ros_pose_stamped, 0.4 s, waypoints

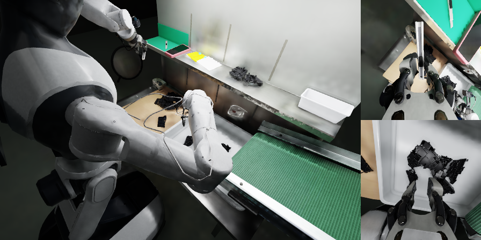R 445 -203 133, 30 10 -95, 31 -95 0, 29. L 471 291 397, 59 26 -76, 62 -75 23, 14. Camera -38 -570 803, 48 51 -71, 73 -68 0
right_pose: {position: {x: 0.4454, y: -0.2029, z: 0.1332}, orientation: {x: -0.975, y: -0.154, z: -0.158, w: 0.025}}
right_gripper: {position: 0.0288}
left_pose: {position: {x: 0.4707, y: 0.2911, z: 0.3967}, orientation: {x: -0.869, y: -0.354, z: -0.346, w: 0.010}}
left_gripper: {position: 0.0142}

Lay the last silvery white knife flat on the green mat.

right_pose: {position: {x: 0.4455, y: -0.2028, z: 0.1333}, orientation: {x: -0.975, y: -0.154, z: -0.158, w: 0.025}}
right_gripper: {position: 0.0298}
left_pose: {position: {x: 0.5177, y: 0.3333, z: 0.4263}, orientation: {x: -0.859, y: -0.393, z: -0.327, w: -0.021}}
left_gripper: {position: 0.0000}
